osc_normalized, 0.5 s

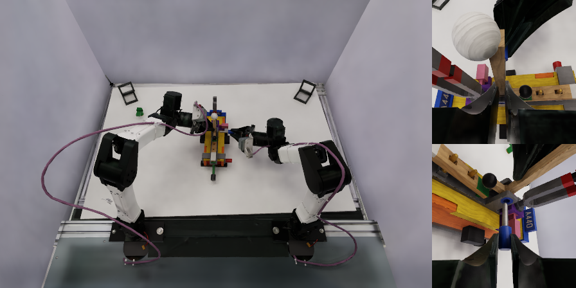R 370 -67 122, 26 95 -17, 59 -2 81, 15. L 375 18 159, 2 -97 -26, -98 4 -20, 10. Camera -184 -1 961, 51 1 -86, 0 -100 -1

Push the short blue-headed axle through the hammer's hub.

[-0.006, 0.001, -0.002, 0.000, 0.000, 0.000, 1.00, 0.000, 0.000, 0.000, 0.000, 0.000, 0.000, 1.00]
